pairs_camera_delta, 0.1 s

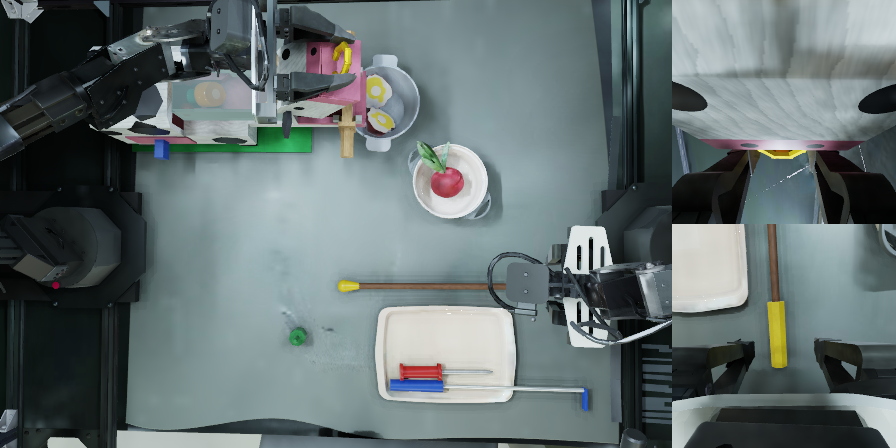R 313 86 739, -9 7 99, 5 -100 8, 50. L 12 -194 597, 100 1 4, 1 -100 5, 39. Camera 859, -5 -3 -100

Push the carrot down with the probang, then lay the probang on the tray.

R: position x=+10 y=+9 z=+22 rotation rx=+2.8 ry=+1.4 rz=-1.3 grip=+1 | L: position x=+0 y=+0 z=+0 rotation rx=+0.0 ry=+0.1 rz=+0.0 grip=-6
